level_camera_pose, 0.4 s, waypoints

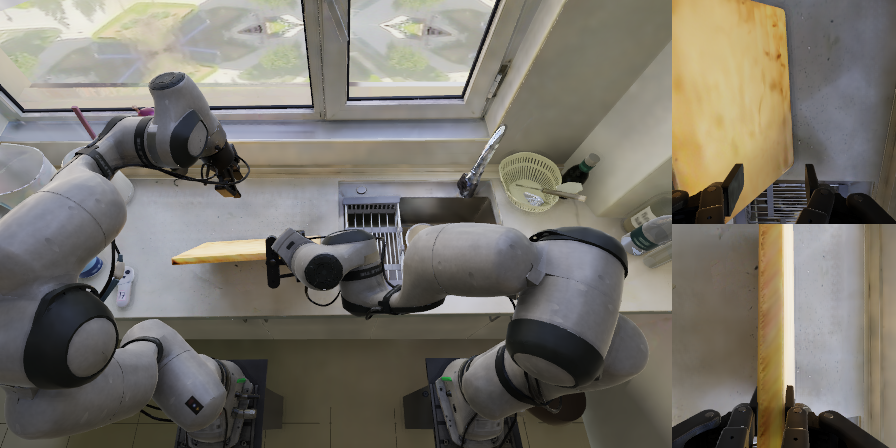R -116 933 421, -27 83 49, -4 -51 86, 22. L -267 815 565, 14 99 0, 0 0 100, 55. Camera 1387, 0 88 48, 100 0 0
R471733355473583549496449586022 L433704391514599500500500600055

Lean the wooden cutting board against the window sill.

R469726370473591531496467594000 L433704391514599500500500600056
